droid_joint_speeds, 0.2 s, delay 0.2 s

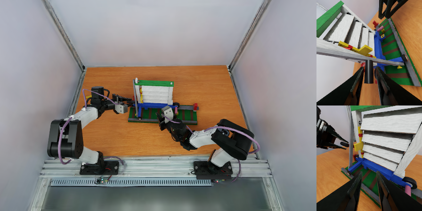R joints 56 88 21 55 24 4, 271 -21 137, 83 52 -20, 53 -85 1, 31. L joints -2 84 41 1 56 91, 334 155 152, 39 -84 -37, -66 3 -75, 27. Camera -173 -9 944, 52 0 -85, 0 -100 0

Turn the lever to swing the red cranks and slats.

[0.00, 0.00, 0.00, 0.00, 0.00, 0.00, 0.67, 0.00, 0.02, 0.21, -0.46, 0.01, -0.01, 0.79]
